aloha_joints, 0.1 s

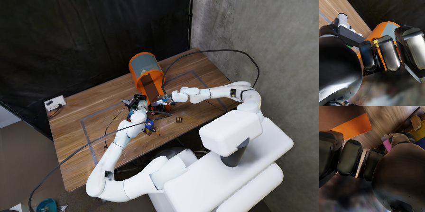R joints -4 -54 -78 -116 -12 -21 16, 495 16 96, -20 52 -83, -94 -34 2, 13, tips 38 -145 240, 39 -166 239, 32 -137 143, 51 -142 133, 63 -143 118. L joints 29 64 35 -141 95 -39 -34, 548 141 257, 84 39 -38, 41 -91 -1, 52, tips -47 136 237, -47 199 237, -17 148 143, 1 156 132, 19 160 122. Camera -127 333 1249, 48 -28 -83, -50 -86 0
[0.514, 1.109, 0.616, -2.453, 1.665, -0.675, -0.586, 0.55, -0.047, 0.136, 0.237, -0.047, 0.199, 0.237, -0.017, 0.148, 0.143, 0.001, 0.156, 0.132, 0.019, 0.160, 0.122, -0.078, -0.947, -1.363, -2.020, -0.210, -0.359, 0.279, 0.14, 0.038, -0.145, 0.240, 0.039, -0.166, 0.239, 0.032, -0.137, 0.143, 0.051, -0.142, 0.133, 0.063, -0.143, 0.118]

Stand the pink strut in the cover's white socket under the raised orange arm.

[0.514, 1.109, 0.616, -2.453, 1.665, -0.675, -0.586, 0.08, -0.047, 0.136, 0.237, -0.047, 0.199, 0.237, -0.017, 0.148, 0.143, 0.001, 0.156, 0.132, 0.019, 0.160, 0.122, -0.113, -0.880, -1.293, -1.751, -0.013, -0.048, 0.184, 0.00, 0.038, -0.145, 0.240, 0.039, -0.166, 0.239, 0.032, -0.137, 0.143, 0.051, -0.142, 0.133, 0.063, -0.143, 0.118]
